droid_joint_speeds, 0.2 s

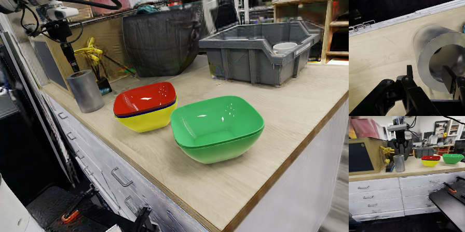R joints 5 15 33 -104 -10 117 76, 506 353 189, -1 -1 -100, 59 81 -1, 45. Camera -14 -418 356, 72 51 -48, 47 -86 -20

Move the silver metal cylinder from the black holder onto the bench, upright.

[0.01, 0.00, -0.01, -0.03, 0.00, 0.04, 0.01, 0.49]
